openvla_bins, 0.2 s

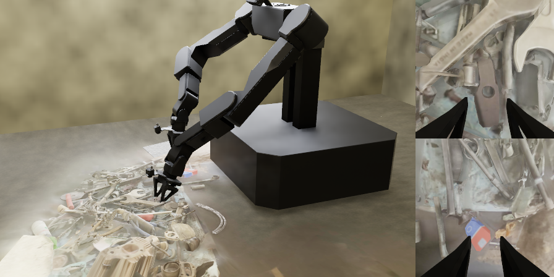R -139 49 2085, -16 95 28, -34 -32 89, 37. L -184 226 1882, -40 90 13, -55 -35 76, 48. Camera 876, 0 -94 -34

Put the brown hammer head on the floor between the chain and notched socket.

128 128 128 128 128 128 97 127 130 128 128 128 128 125
